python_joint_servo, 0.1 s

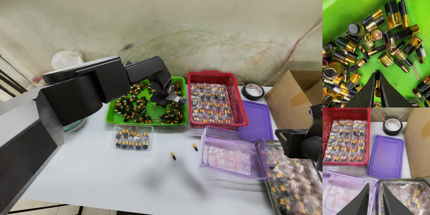R joints 28 20 -22 -129 -28 2 65, 371 -342 177, 66 -2 -75, -3 -100 0, 20. L joints 56 -5 -79 47 8 -69 -30, 560 12 22, -7 -10 -99, -86 51 1, 8. Torso joints 38. Base. Camera 217 23 593, 50 1 -86, 0 -100 0
right.servo_j([0.484, 0.344, -0.382, -2.256, -0.496, 0.028, 1.127])
right.gripper.move(0.020)
left.servo_j([0.971, -0.082, -1.373, 0.824, 0.140, -1.204, -0.528])
left.gripper.move(0.008)
torso.move(0.038)
base.move(0.000, 0.000, 0.000)

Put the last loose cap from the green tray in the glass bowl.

right.gripper.move(0.021)
left.servo_j([0.973, -0.109, -1.308, 0.902, 0.307, -1.255, -0.729])
left.gripper.move(0.000)
base.move(0.000, 0.000, 0.001)
